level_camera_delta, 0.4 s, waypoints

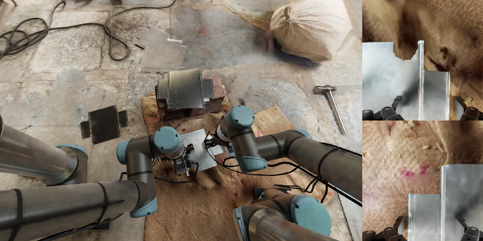R 149 758 185, -9 100 -4, -95 -10 -30, 78. L -14 759 136, 10 100 3, -95 10 -30, 78. Camera 780, -1 93 38, 100 1 0

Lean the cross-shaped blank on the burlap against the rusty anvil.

R496500499500500500499 L505500501500500500499
